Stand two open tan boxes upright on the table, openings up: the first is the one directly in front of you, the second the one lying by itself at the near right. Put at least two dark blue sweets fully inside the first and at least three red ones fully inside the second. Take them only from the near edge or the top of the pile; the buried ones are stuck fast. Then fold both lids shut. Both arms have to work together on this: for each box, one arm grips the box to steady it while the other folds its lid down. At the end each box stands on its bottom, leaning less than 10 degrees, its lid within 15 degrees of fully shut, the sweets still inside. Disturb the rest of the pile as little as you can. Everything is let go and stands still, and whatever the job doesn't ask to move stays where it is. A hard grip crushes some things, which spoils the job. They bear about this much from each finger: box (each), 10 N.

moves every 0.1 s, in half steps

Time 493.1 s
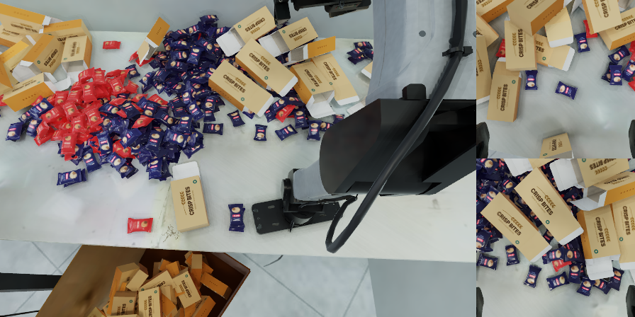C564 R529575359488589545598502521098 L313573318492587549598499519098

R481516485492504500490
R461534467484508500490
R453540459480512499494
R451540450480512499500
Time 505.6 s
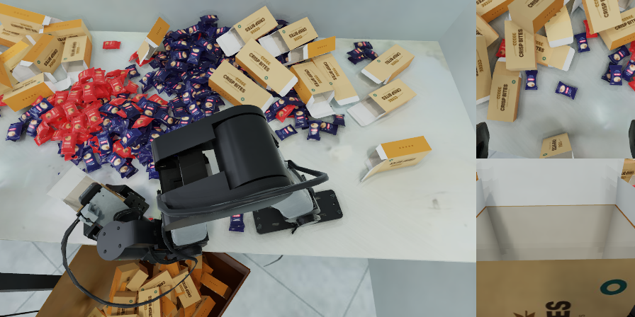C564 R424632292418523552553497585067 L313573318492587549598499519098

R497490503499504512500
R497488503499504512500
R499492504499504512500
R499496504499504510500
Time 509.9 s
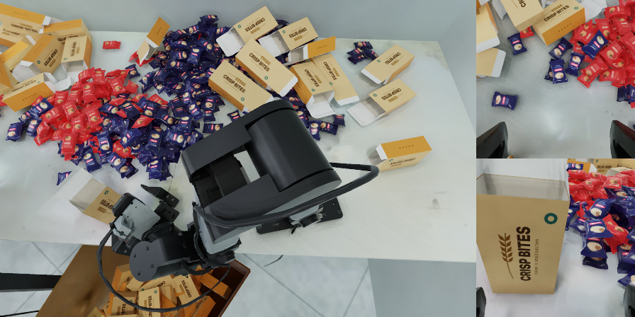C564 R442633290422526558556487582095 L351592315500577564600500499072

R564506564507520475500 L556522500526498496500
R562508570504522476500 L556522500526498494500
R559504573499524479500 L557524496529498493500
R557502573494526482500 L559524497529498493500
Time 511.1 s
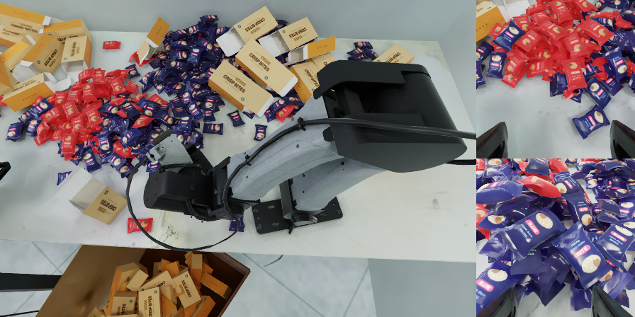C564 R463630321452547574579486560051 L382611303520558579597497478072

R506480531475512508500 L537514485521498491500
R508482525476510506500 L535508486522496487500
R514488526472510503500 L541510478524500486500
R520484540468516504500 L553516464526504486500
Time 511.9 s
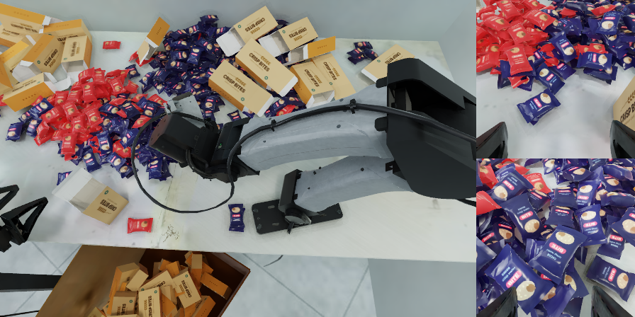C564 R471628333464563569588500547051 L398622290534544583593497463072

R543484534467516502500 L546516452524508486500
R551490528463516501500 L546510450525508482500
R549494519465514499500 L535504460523504483500
R555500510466514497500 L533502461522504481500
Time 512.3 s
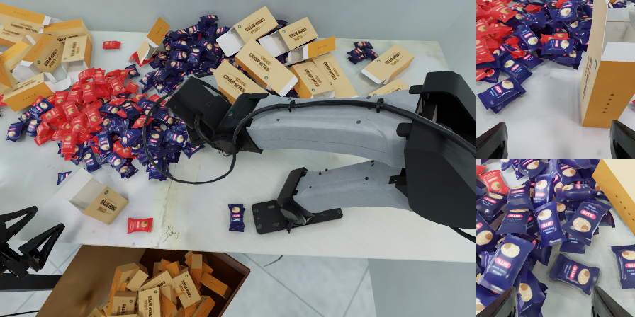C564 R481627340473573562594506535051 L405627281543536583589499454072

R563500506464514497500 L533500459522504481500
R555498504469512498500 L526500465519504484500
R558498499469514498500 L522502471516504488500
R562500491468514498500 L519500474516502488500
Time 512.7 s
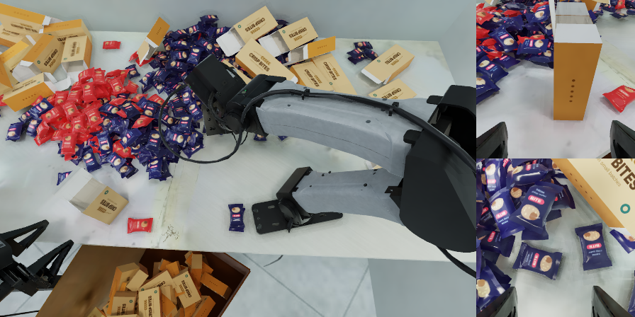C564 R490628343480582554597507524051 L410629275550529582586497449072

R554498491471512499500 L514502477515502491500
R561498489471514499500 L515504483514502495500
R562498483469516500500 L513502491512502495500
R552496485475514502500 L509502496511500497500
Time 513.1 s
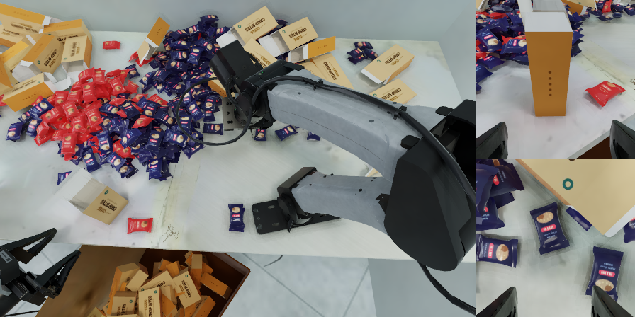C564 R504630342490590542599507509051 L414632271554524581583498445072

R547496487479514503500 L507502504508500500500
R540496488482512504500 L507496512506498500500
R539494494484514504500 L506498516506498500500
R528490495489510503500 L502504515505498503500
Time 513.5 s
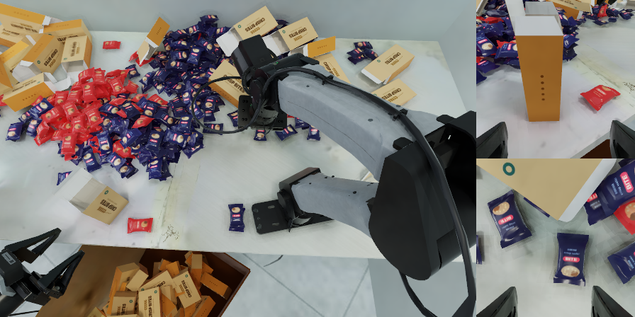C564 R511632341494594535600507499051 L416631271555521581583497444072

R515494498493506504500 L500510516505498505500
R506500502495504505500 L500508516503498505500
R505506503497504503500 L497510518503498505500
R503510503 L496512515502498507500
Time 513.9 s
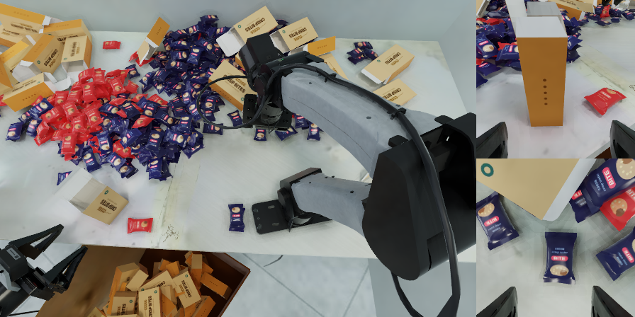C564 R514632341495595532600507494051 L417632273554521581583498445072

R503512503497502503500 L496512514502498507500
R506516502495502503500 L498512514502498507500
R506518502495504503500 L498514514502498507500
R502514501 L497512512
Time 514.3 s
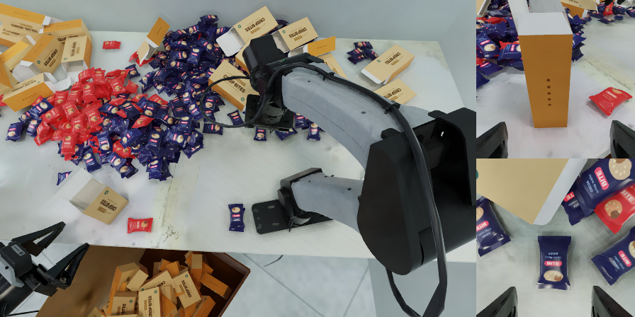C564 R516635342496595531599507492051 L417633274554521582584500445072

R498508499 L498508508
R496504499 L497506505
R496502499 L497506505
R497502497 L496506507
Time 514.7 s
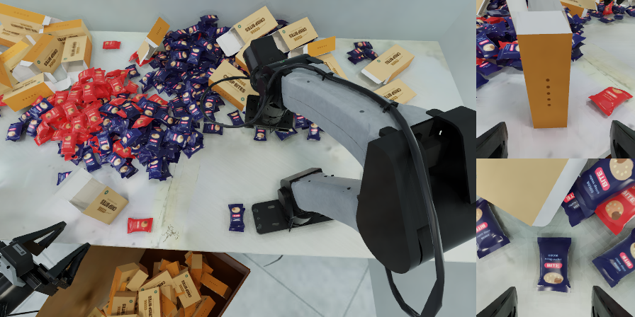C564 R516635342496595531599507491051 L417633275554521582583500445072

R499502498 L496506507
R499502498 L497506505
L495506503
L498504501
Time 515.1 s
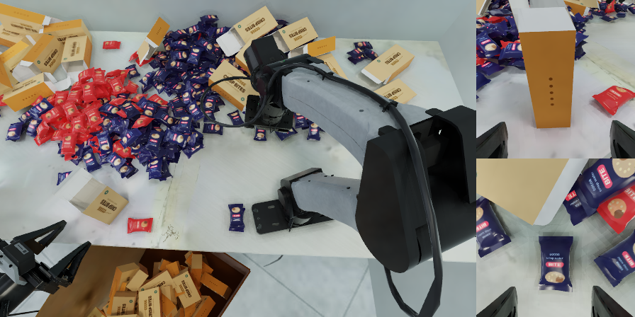C564 R515635342495595531599508491051 L416634275553522582584502445072

hold
hold
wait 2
R495520517504504501500 L518500519501502496500
R491538535507508504500 L534500538
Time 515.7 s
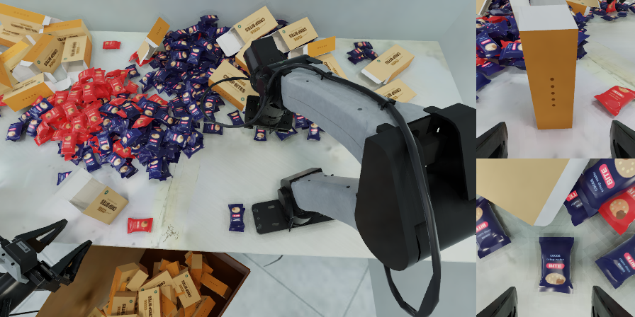C564 R515637343495595530599508491051 L417635277552522582584503446072

R490536537507508504500 L534500536
R493530535509508504500 L538494530500504494500
R493520533511508505500 L541490523498504491500
R497524526507508504500 L536496528498502493500
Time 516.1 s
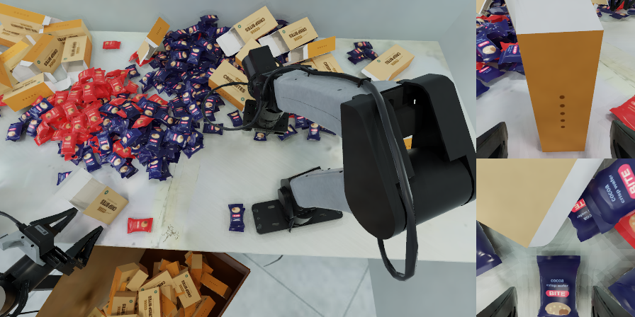C564 R514644345495595530599509490051 L420637284551522583585503447072

R500522516503508503500 L531498525
R501516513501508502500 L526498519
R499510510502506501500 L525498515501502496500
R500510506500506500500 L524496512
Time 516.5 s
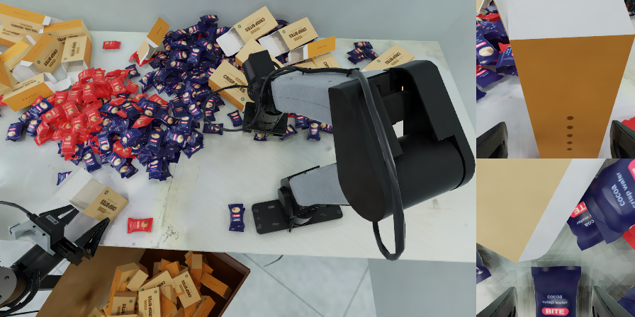C564 R515647346495595530599508489051 L421638288550523584585504448072

R501508504 L523494508
R501504502 L520492509
R501500504 L518492511500500494500
R501498504 L517494513
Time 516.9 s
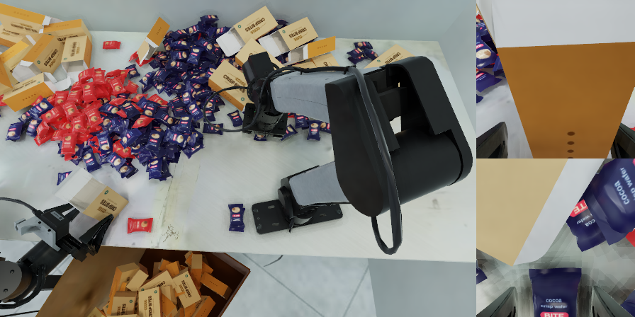C564 R515648346496596529599508489051 L423638290550523584586504448072

R501498504 L516494508
R501498504 L514494502
R501498504 L515492498
L515492498
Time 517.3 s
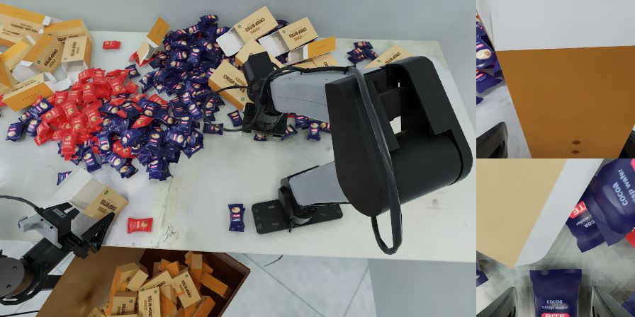C564 R515648346495595529599509487051 L423639291549523584586503449072

L515492498
L513492497
R501498502500500500469 L511492499499500496474
R499498502500500500469 L504496499501500498474
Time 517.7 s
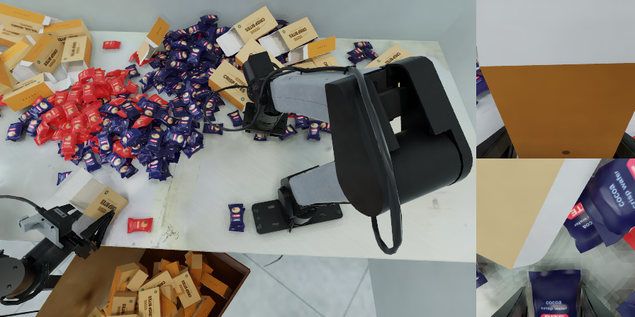C564 R515648346496595530599509486032 L424638291550522584586502448054

R499498502500500500484 L502498499500500500486
R499500502500500500493
R499498502500500500493
R499498502502500501493
L500500500500498500492
L500500500500498500492
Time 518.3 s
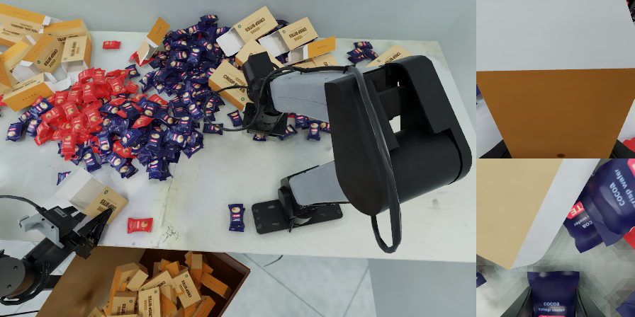C564 R515648346496595529599508486028 L425638291550521584586502448042

hold
hold
L496500501
hold
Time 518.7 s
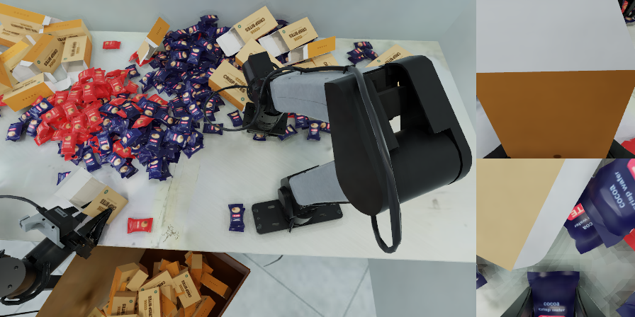C564 R515648347496595530599509486028 L425638291550521584586502448040

hold
hold
hold
hold
hold
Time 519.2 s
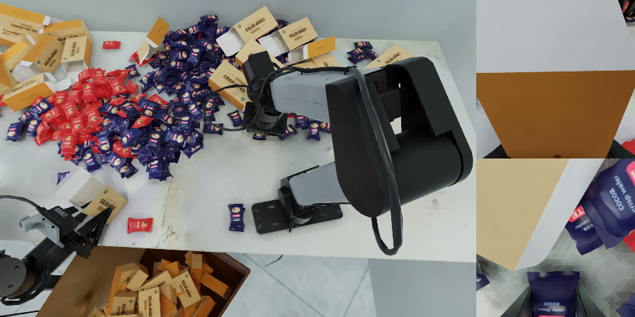C564 R515648347496595531599509486028 L425638291550521584586501449040

hold
R506478477492500498490 L496480501497500497500
R513456458489502495490 L496458501494500492500
R489436464494496498490 L493454502490498481500
R464428478499488502490 L491466504487498472500
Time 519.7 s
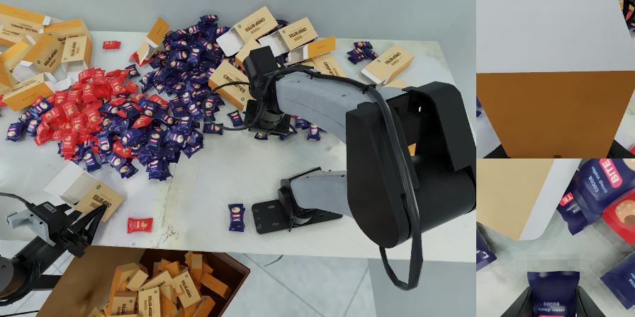C564 R514641344495595531599509487028 L424631291550521584587495450040

R445434488501482502490 L486490505485498471500
R437446488501480502490 L484498504485498471500
R433450489503478503490 L488488507484498465500
R426452491505478503490 L492480506483500461500
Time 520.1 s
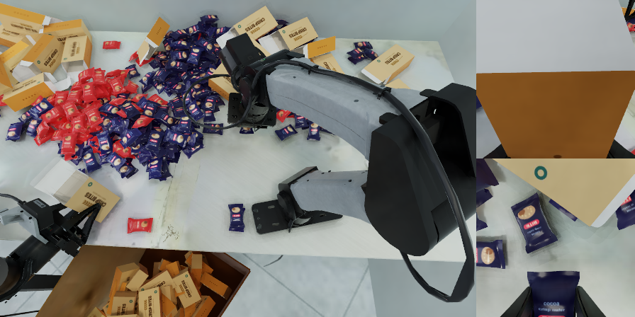C564 R503632343489594533599512501028 L420633292549522585587485454040

R446462494505484503490 L498478506485502463500
R442464493505484503490 L499476504485502463500
R438468490504482501490 L499476504485502461500
R423460486506476502490 L495478505483502461500
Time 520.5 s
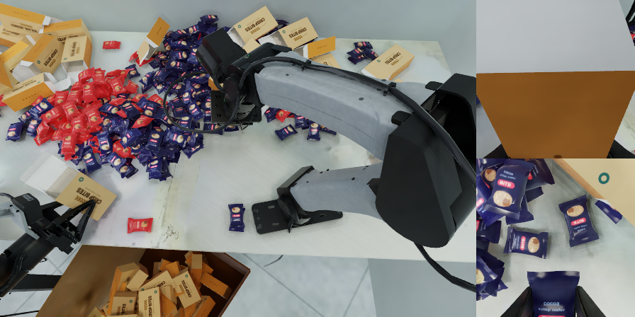C564 R493626341482592535598514513028 L418632293549521585586471457040

R440468493506482502490 L499480504486502465500
R440468491506484502490 L499478502487502463500
R437470488506484502490 L499478502485502461500
R421462486508478502490 L495478503484502459500
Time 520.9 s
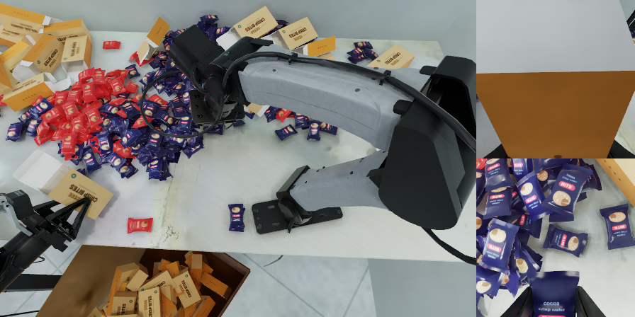C564 R483622339477590536596515524028 L416631293550520585582458462040

R438468490505484503490 L499478504487502463500
R438468490507486504490 L497478503486504465500
R433468489508484502490 L495480503488504468500
R417462485509480504490 L490480506486502467500
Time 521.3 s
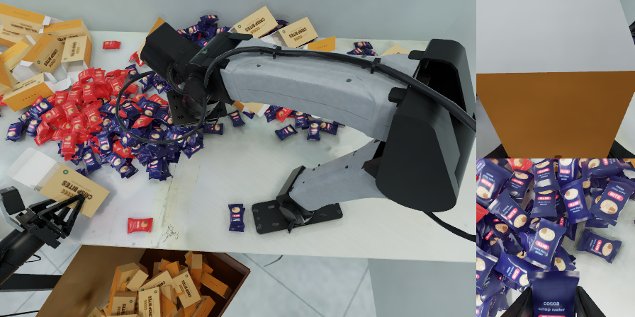C564 R472617336471588537592516535028 L414630294550519584577446466040

R434468491507484504490 L497482503489504472500
R434468491509486504490 L504482501493504478500
R428464490511486505490 L507484498496506482500
R411458483513480507490 L509486498497506487500
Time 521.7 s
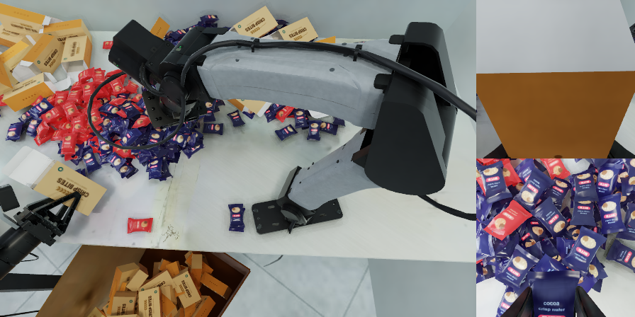C564 R462612333466586537588516544028 L413629295550518585574440469040

R430464490510486509490 L507488498499506489500
R430464490510486509490 L509490498498506491500
R426462489512484509490 L507490498500506492500
R409456483514480510490 L504492499500504494500
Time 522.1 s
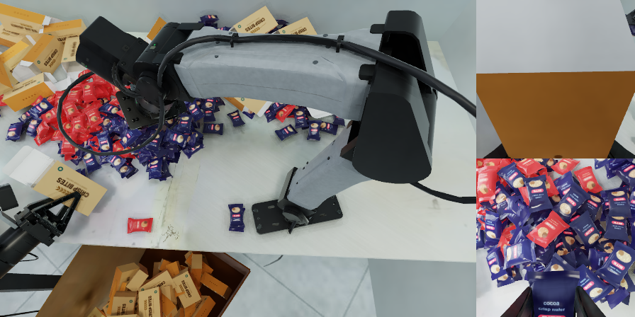C564 R452607331460583538584518551028 L414628295553517583571437468040

R427464487512484509490 L502494499
R427462487512484509490
R424460484514482510490
R409454478516478510490
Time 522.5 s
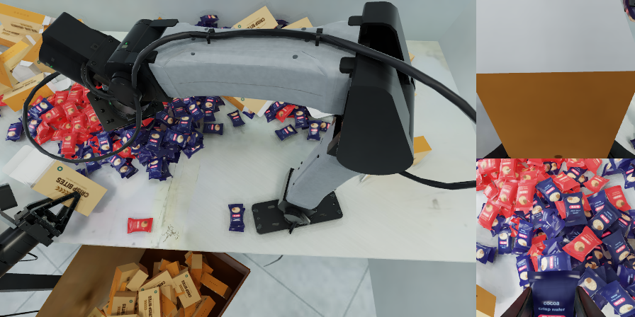C564 R442602328453580538579519559028 L414628294554517583570436468040

R424462482514482510490
R426464481514482508490
R425464478514480508490
R411458470516476510490
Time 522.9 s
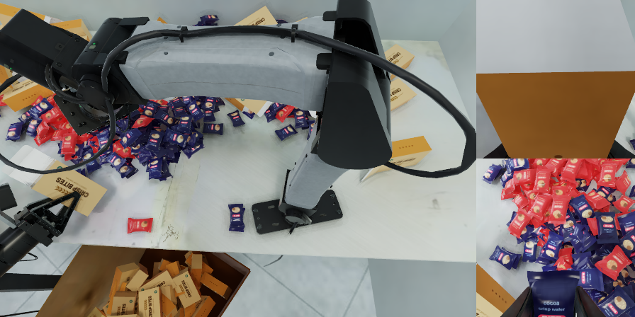C564 R432597324446576538572518566028 L414628294554516583570436468040

R427466477514480510490
R426468475514480508490
R423468470517478506490
R407464461519474507490
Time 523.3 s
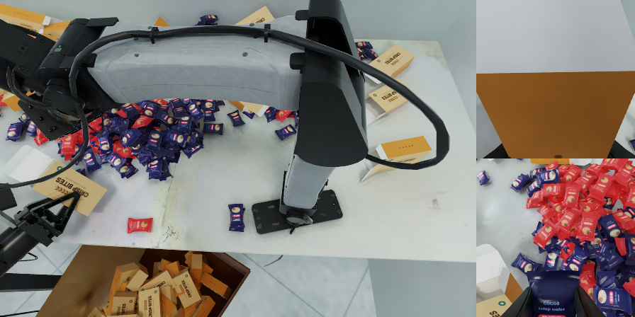C564 R422593319440572536565516574028 L414628294554516583570436468040

R428474469517480506490
R428482467517480505490
R425488464520478503490
R409488453522472504490
